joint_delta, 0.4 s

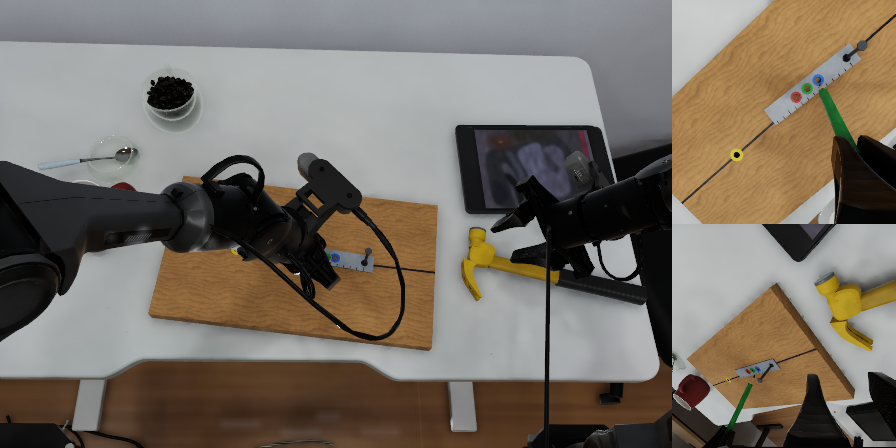R joints -12 112 -45 46 43 -7, 300 -277 134, 13 48 -87, -68 -60 -43, 44. L joints -48 117 -61 3 21 -5, 276 0 145, 20 -21 -96, -73 -68 0, 9. Camera -10 -8 844, 42 -4 -91, -1 -100 4

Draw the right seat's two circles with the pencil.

R500507493508504498501 L500500499499498501491
